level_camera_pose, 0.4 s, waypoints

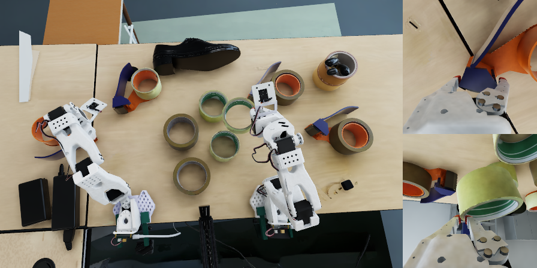R 138 550 213, -17 68 72, -97 2 -24, 6. L -310 643 173, 0 100 -5, -90 2 44, 52. Camera 696, 2 96 26, 100 -2 0
R534638303483568572403502476006 L423661293500600495410502544052

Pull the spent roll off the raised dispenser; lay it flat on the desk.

R536640302485570570403501477000 L423663293501600494410503544013
